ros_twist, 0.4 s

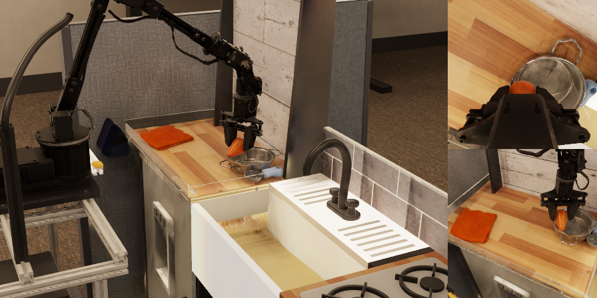R 344 -46 50, -4 2 -100, 49 -87 -3, 31. Camera -220 -1189 543, 39 84 -37, 91 -42 1

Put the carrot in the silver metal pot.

twist: {linear: {x: -0.003, y: 0.000, z: -0.014}, angular: {x: 0.00, y: 0.04, z: -0.02}}
gripper: {position: 0.012}
